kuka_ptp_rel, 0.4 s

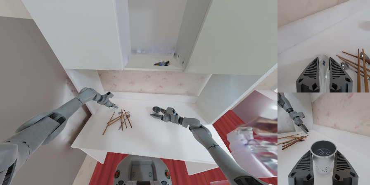R joints -60 -25 -3 -86 10 -1 44, 546 -130 56, 63 68 -37, 73 -68 1, 101. L joints 15 43 36 -70 -14 43 -46, 643 292 28, 38 -33 -87, -66 -75 -1, 45. Base. Camera 55 23 699, 78 1 -63, 0 -100 -1

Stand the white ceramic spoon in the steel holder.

R: GRIP(95.4)
L: PTP_REL {A1 0.10, A2 3.06, A3 -2.00, A4 -10.03, A5 -1.05, A6 8.67, A7 -0.65}
L: GRIP(37.3)
